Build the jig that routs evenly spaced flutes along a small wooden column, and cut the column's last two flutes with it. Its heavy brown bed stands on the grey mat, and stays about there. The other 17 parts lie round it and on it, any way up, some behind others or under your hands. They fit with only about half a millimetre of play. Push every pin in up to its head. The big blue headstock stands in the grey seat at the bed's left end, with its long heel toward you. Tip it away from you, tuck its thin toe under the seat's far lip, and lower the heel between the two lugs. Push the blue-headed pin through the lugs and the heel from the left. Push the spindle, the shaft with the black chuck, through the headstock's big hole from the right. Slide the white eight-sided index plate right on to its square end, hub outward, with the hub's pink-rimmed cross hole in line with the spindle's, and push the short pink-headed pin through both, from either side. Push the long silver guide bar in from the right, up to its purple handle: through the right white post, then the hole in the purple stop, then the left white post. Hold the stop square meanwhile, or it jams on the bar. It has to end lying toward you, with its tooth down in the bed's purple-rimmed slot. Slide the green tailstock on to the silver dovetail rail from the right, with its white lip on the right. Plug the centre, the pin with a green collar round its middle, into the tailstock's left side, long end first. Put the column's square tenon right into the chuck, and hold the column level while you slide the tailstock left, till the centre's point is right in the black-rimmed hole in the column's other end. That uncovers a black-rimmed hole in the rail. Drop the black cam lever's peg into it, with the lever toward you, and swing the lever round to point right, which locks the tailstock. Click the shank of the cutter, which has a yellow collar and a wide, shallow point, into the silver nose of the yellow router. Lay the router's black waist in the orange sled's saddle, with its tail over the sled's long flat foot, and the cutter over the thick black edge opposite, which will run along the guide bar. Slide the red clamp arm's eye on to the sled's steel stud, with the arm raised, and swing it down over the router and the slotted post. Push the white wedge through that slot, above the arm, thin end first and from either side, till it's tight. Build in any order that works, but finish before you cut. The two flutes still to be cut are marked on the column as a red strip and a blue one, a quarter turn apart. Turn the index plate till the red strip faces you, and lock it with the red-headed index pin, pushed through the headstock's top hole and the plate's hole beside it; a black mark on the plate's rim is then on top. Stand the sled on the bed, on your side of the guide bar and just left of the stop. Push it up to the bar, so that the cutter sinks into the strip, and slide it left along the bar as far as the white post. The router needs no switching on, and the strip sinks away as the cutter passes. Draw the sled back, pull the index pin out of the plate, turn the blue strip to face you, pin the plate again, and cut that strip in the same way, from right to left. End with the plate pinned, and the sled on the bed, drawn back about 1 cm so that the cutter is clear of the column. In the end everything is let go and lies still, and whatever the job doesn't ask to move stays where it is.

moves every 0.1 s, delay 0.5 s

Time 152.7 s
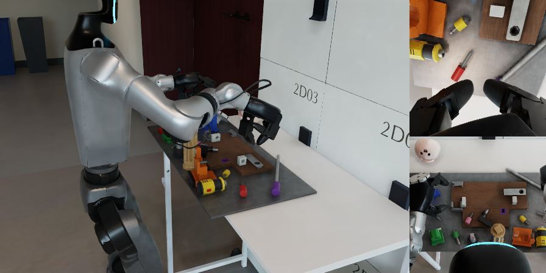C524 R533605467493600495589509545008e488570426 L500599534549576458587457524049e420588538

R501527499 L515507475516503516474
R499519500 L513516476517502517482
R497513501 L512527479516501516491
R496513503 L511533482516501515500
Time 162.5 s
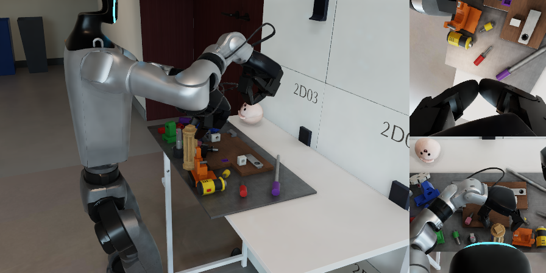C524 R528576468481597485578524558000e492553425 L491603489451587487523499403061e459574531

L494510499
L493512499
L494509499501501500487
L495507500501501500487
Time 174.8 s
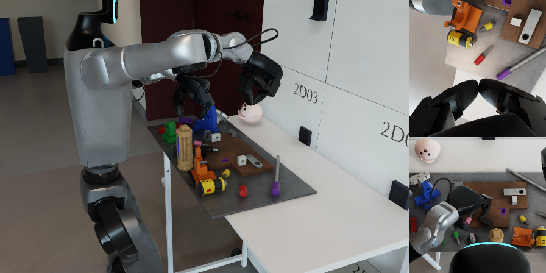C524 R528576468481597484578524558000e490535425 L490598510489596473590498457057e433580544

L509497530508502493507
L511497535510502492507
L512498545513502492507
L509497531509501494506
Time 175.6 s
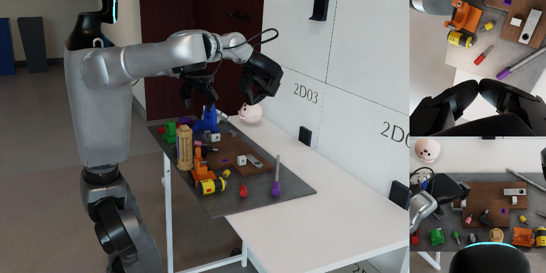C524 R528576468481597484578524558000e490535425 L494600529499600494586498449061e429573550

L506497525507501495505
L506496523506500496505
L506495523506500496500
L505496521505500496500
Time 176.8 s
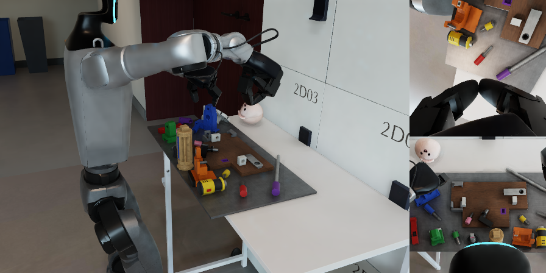C524 R528576468481597484578524558000e490535425 L499603552512598518581501441063e431567552

L503492505500499497500
L503492505500498497500
L502493505
L502493504
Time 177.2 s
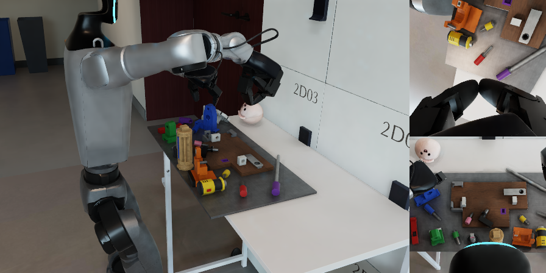C524 R528576468481597484578524558000e490535425 L500603554513597520580501441063e432566552

L502495503
L501497501
hold
hold
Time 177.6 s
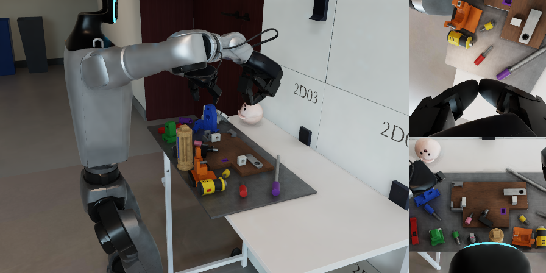C524 R528576468481597484578524558000e490535425 L500603555514597521580501441063e431566552

hold
hold
L502507501500501500500
L503514502
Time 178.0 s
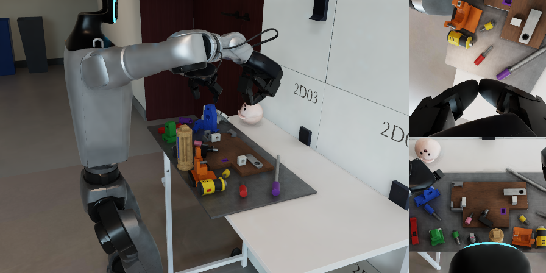C524 R528576468481597484578524558000e490535425 L500601555515597521581500442063e432566552

L503522504500502501500
L502525503501503502500
L502525503501503502500
L502523502
L500519501
L500516500
L500513500
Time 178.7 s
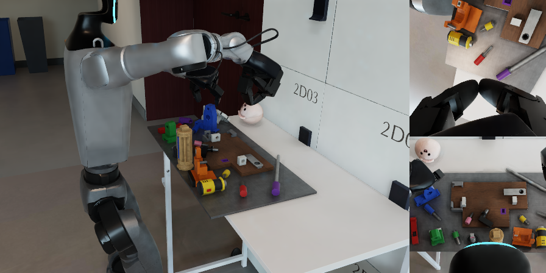C524 R528576468481597484578524558000e490535425 L502606557517597520581498441063e434567552

L501513500
L500510500
L500510499
L500510499
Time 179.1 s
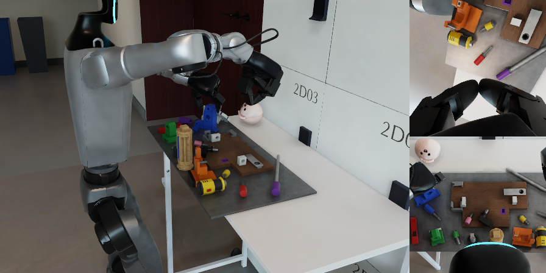C524 R528576468481597484578524558000e490535425 L503611558516597520580499440063e437569550

L500512499
L499510499
L499507498500502502487
L499504497500502502487
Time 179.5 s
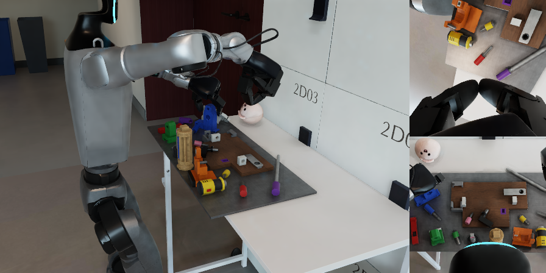C524 R528576468481597484578524558000e490535425 L503614558516597521580499441063e438570549

L499504497500502502491
L499504497500502501495
L499504497
L499502498
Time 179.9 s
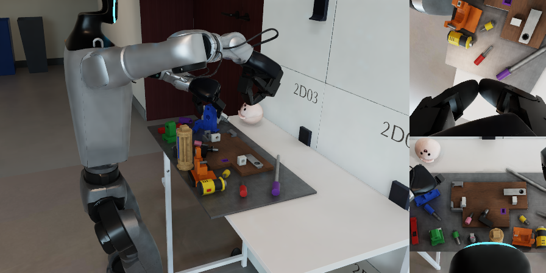C524 R528576468481597484578524558000e490535425 L503616559516597520581499441063e439570549

L499501498
L500501499500500500460
L500500499500500500460
L500501500500500500460
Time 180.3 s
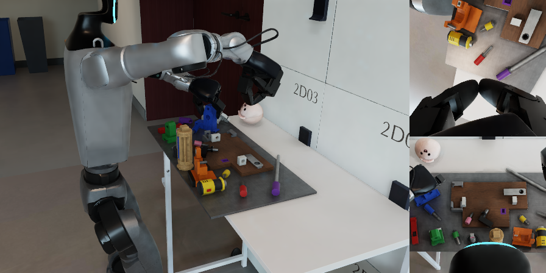C524 R528576468481597484578524558000e490535425 L503616559516597520580500440055e440570549

L499501500500500500465
L499501501500500500465
L500501501500500500465
L499501501
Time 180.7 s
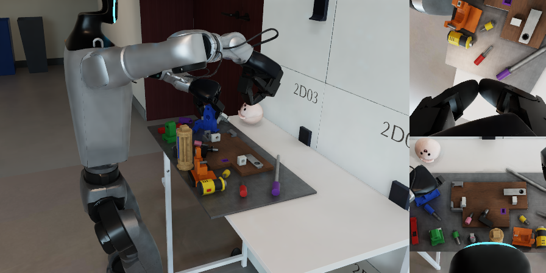C524 R528576468481597484578524558000e490535425 L503617558516597520579500439041e440570548

hold
hold
hold
L499489500
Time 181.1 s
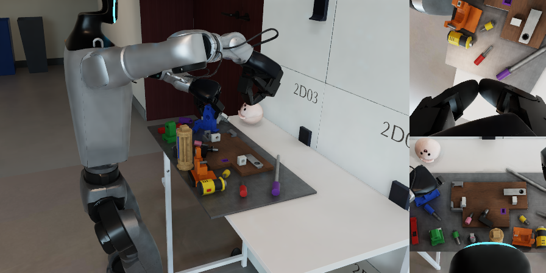C524 R528576468481597484578524558000e490535425 L503617558516597520579500439038e440570548

L499478500
L504458494499494501490
L509444487499488502490
L511437483499482503490
L512437482499479503490
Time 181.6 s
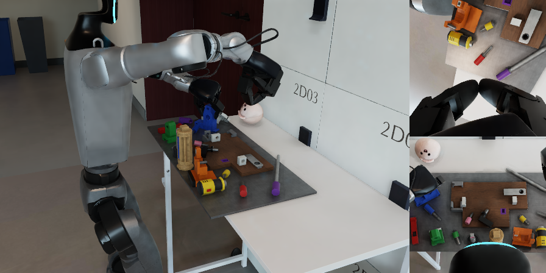C524 R528576468481597484578524558000e490535425 L503617558516597520579500439038e439570549

L512449483499478503490
L512460483500478503490
L510477483500478504490
L510486484501477504490
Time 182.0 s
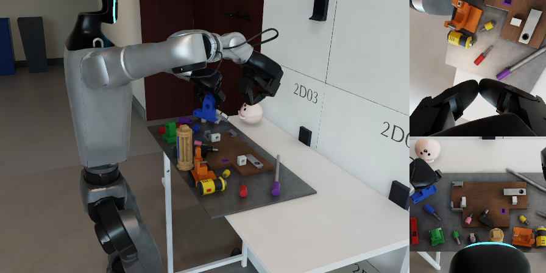C524 R528576468481597484578524558000e490535425 L504602556507597524586507449038e437567551

L510493486502476505490
L510494487502476505490
L509499488502476505490
L509504489503476505490
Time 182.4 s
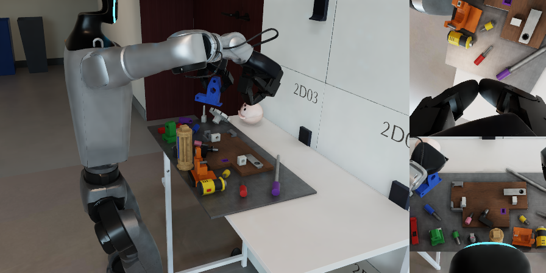C524 R528576468481597484578524558000e490535425 L507589550494597524595513472038e442566549

L509516489503477505490
L509526489504477505490
L508531491503480504490
L507526494504484503490
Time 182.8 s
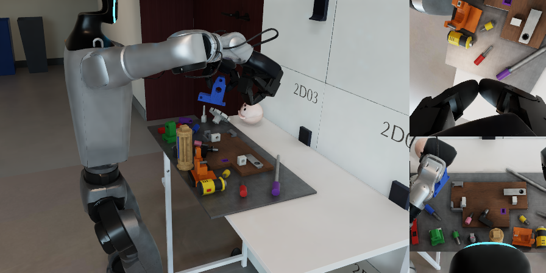C524 R528576468481597484578524558000e490535425 L510589544480596522598521498038e451568543

L506520498504488501490
L506515499504491501490
L506510499504494500490
L505507500504496499490
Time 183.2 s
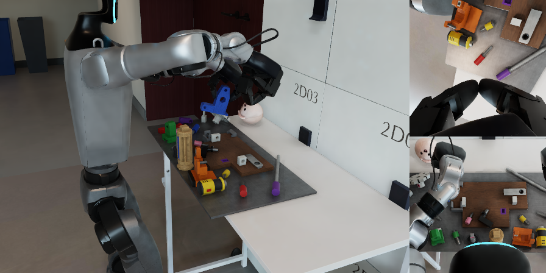C524 R528576468481597484578524558000e490535425 L512596538468593517594528520038e458569535

L505505501503499499490
L505503500503500498490
L504504499
L504503498
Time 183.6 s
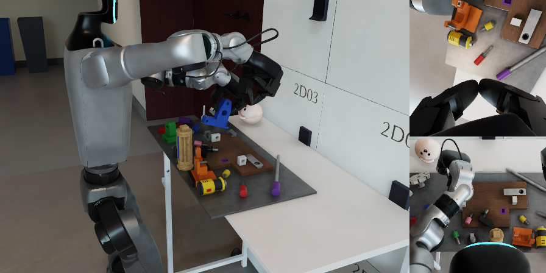C524 R528576468481597484578524558000e490535425 L513606536461592512588532535038e462572527

L503505498502500499490
L503505498
L503502498
L503498499
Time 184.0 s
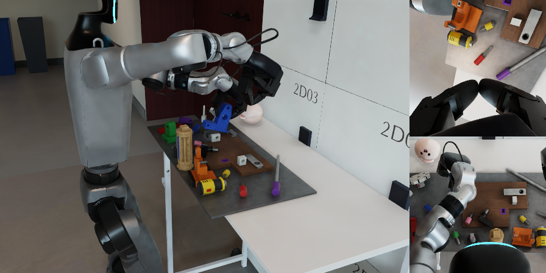C524 R528576468481597484578524558000e490535425 L514609537461591512587532538038e463572524

L504496498
L504496498
L504496498
L504496498
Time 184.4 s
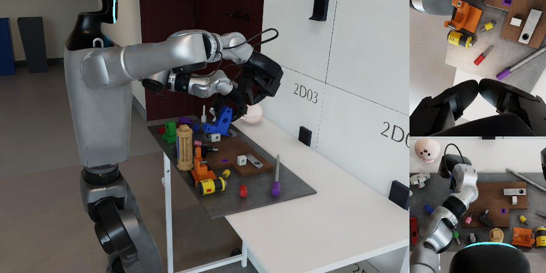C524 R528576468481597484578524558000e490535425 L514611537461591512586532539038e464573523

L503496499
L503496499
L502497500
L501498500
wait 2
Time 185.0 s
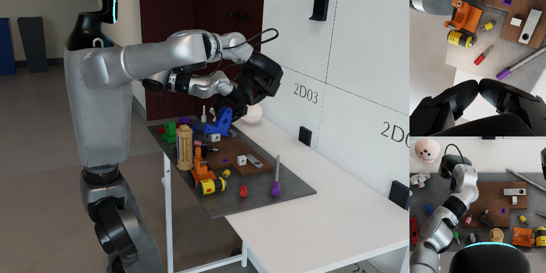C524 R528576468481597484578524558000e490535425 L514611536461591513587531539038e464573522

hold
hold
L498502501500499498490
L496503501500499496490
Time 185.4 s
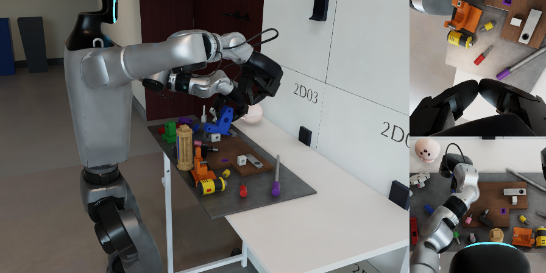C524 R528576468481597484578524558000e490535425 L515611536462592514587530539038e464572522

L497504501500499496490
L498504501
L501503500
L502503500
L501503500
L502502499
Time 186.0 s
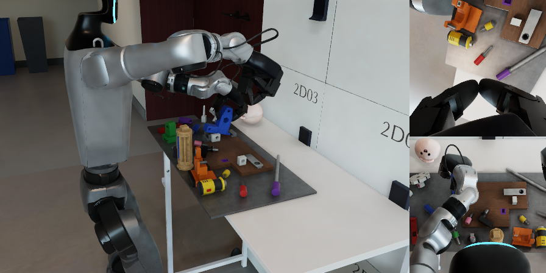C524 R528576468481597484578524558000e490535425 L514611537465593514588527539038e463573523

L502501498499500499490
L503501498
L503501500499500498490
L503502502
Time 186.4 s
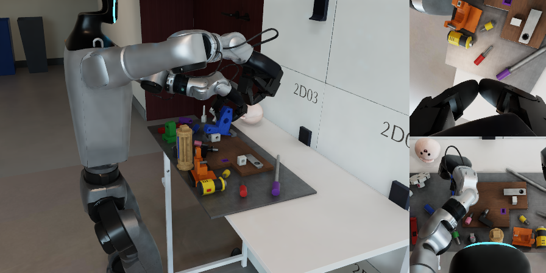C524 R528576468481597484578524558000e490535425 L515611537466593515588526540038e463574523

L503502501
L502502501
hold
hold
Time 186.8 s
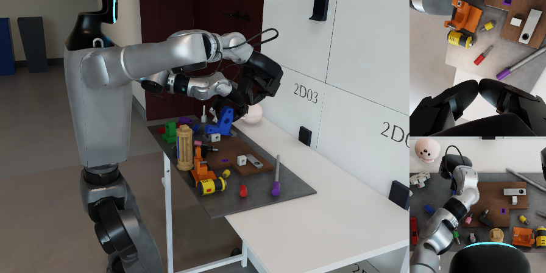C524 R528576468481597484578524558000e490535425 L515611537467593515588525540038e463574522

hold
L500501499501499497490
L498501498502498495490
L498501498502500495490
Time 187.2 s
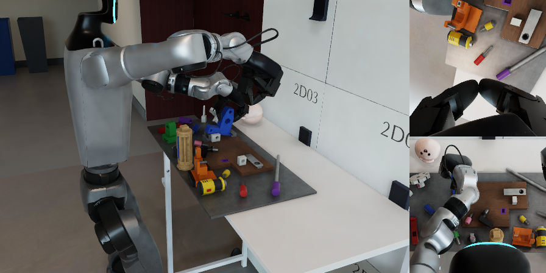C524 R528576468481597484578524558000e490535425 L516612537467593514588525539038e464573522

L498501498502502496490
L498501498501502497490
L498501498501501498490
L498501498502501497490
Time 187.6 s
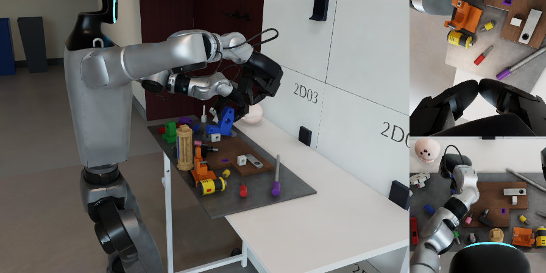C524 R528576468481597484578524558000e490535425 L516612537469594514589523540039e463574522

L497502498502501496490
L498501498502501497490
L499501498
hold
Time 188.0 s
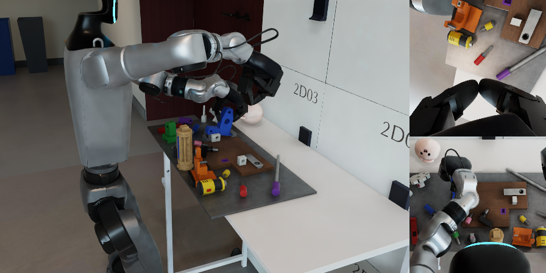C524 R528576468481597484578524558000e490535425 L515612537474595516590518540039e461576523

hold
hold
hold
L500501499501500498490
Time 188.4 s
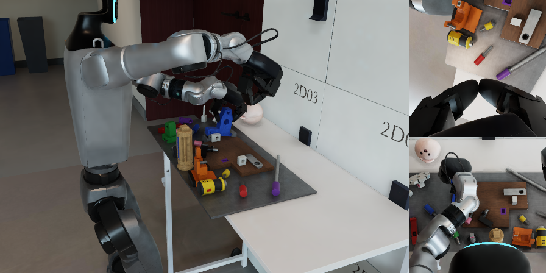C524 R528576468481597484578524558000e490535425 L515612537478596518591513540039e460578524

L500501499501500496490
L499501499502500494490
L499500499503500493490
L498500499503500493490
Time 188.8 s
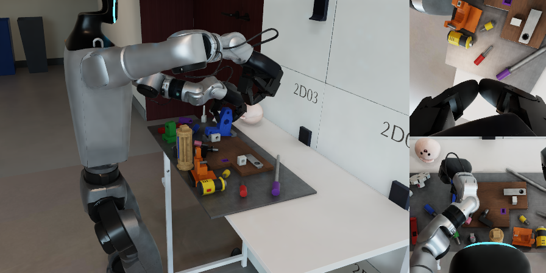C524 R528576468482597484578524558000e490535425 L515612537478596519591513540039e460578524

L498500499503500493490
L498501499503500493490
L497502498503500492490
L498502498502500495490
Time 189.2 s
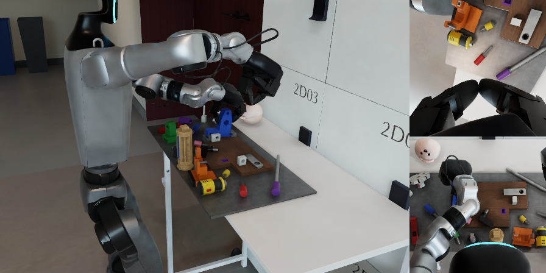C524 R528576468482597484578524558000e490535425 L515613536482596521591508540039e459579524

L499502498
L499502499
L499502499
L499502499
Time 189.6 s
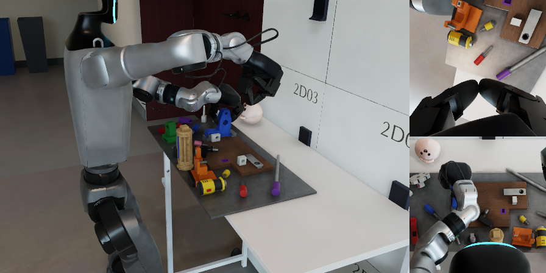C524 R528576468482597484578524558000e490535425 L514613537490596524592499540039e457581524

L499502499
L499502499
L499502499
hold
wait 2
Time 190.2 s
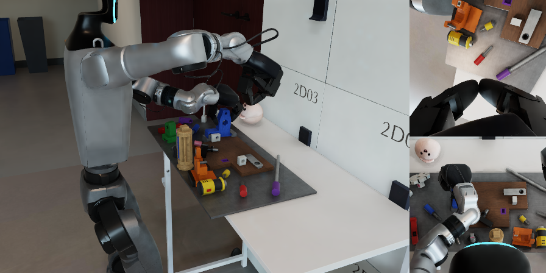C524 R528576468482597484578524558000e490535425 L514613536494596526591495540039e456582524

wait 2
L500500500498500503490
L501499501497500505490
L502499501496500508490
L503497502496500508490
L503497502496500507490
L503497502497499505490
L501498501499499501490
L499499501501499497490
L498499500502500494490
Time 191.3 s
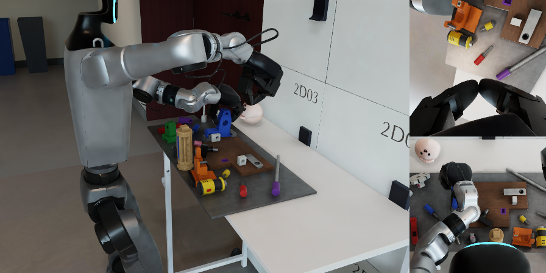C524 R528576468482597484578524558000e490535425 L514613536488596524592502540039e457581524

L498500500502500493490
L498501499502500493490
L498501499503500493490
L498500500502500495490
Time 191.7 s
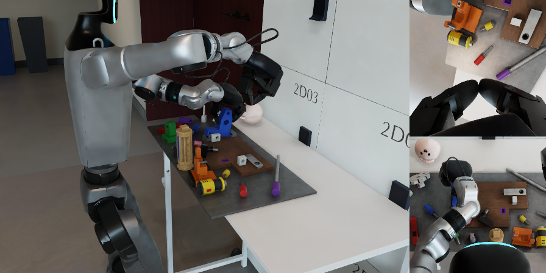C524 R528576468482597484578524558000e490535425 L515613536485596522591505540039e458580523

hold
hold
hold
hold
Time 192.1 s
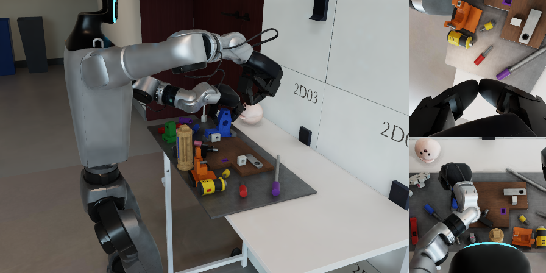C524 R528576468482597484578524558000e490535425 L514613536492597525591497540039e456582524

L500501500500500501530
L500501500500500501530
L499501500500500501527
L501498503501500499517
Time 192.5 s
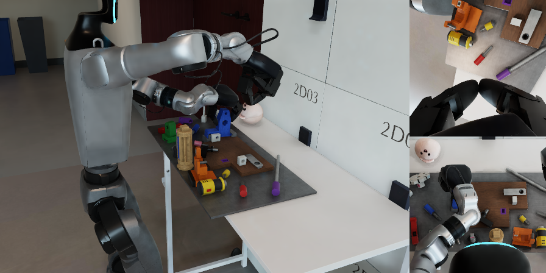C524 R528576468482597484578524558000e490535425 L514613536496596526591493540039e455583523

L501497503501499498511
L502497502501500498508
L501497502500499499507
L501498501500500499506
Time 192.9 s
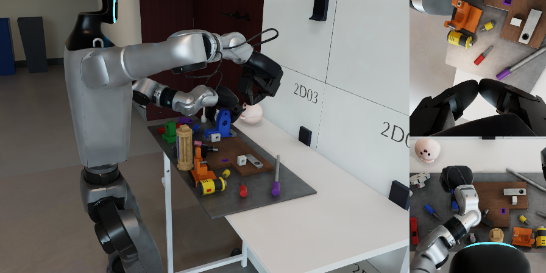C524 R528576468482597484578524558000e490535425 L513614535494597525592495539050e455583523

L501498501500500499505
L501490500500500499505
L501484500500500500505
L501478500501500500505
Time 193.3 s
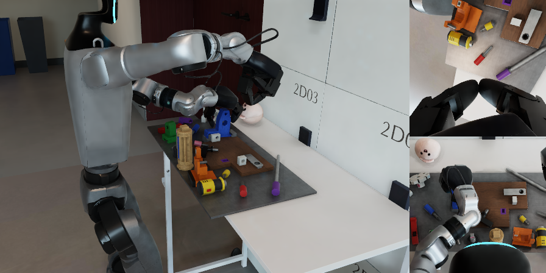C524 R528576468482597484578524558000e490535425 L513614536495596526592494540059e455583523

L501477499501501500505
L500485499501501500505
L500493499
L501498498
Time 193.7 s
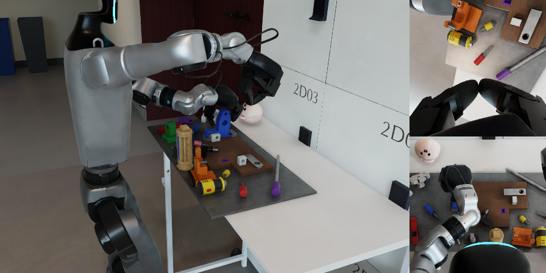C524 R528576468482597484578524558000e490535425 L513612536495597525591494541060e455583524

hold
hold
hold
hold
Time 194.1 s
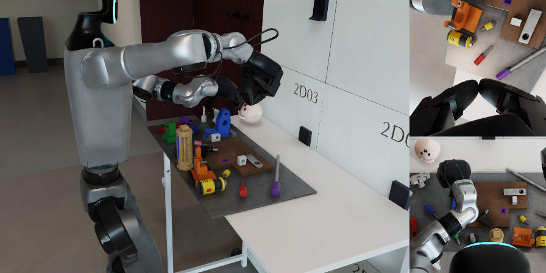C524 R528576468482597484578524558000e490535425 L514607536495596526592494540060e456581527

hold
hold
hold
L498493500503506499496
L496485499506513499500
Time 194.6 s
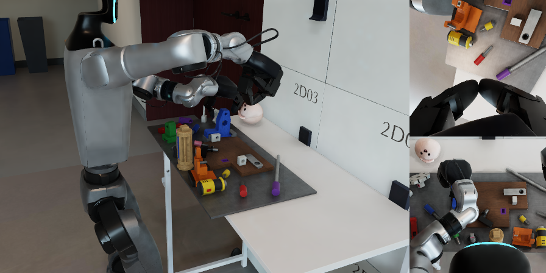C524 R528576468482597484578524558000e490535425 L514606536495596526592494540060e456580527

L495480497508519498490
L495482494507521499491
L495485494507521499485
L495487495507521499489
L494492495507521499484
L494495495507521499489
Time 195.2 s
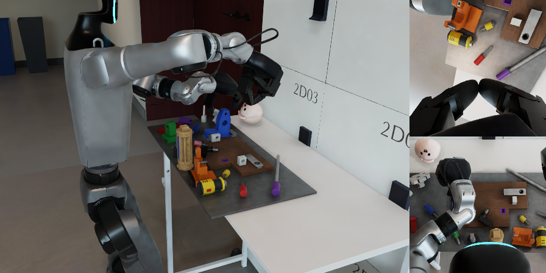C524 R528576468482597484578524558000e490535425 L513601537500594533595490529059e453579532

L495498495506521499485
L495500495506521499489
L495501496506521499485
L494501496507520499489
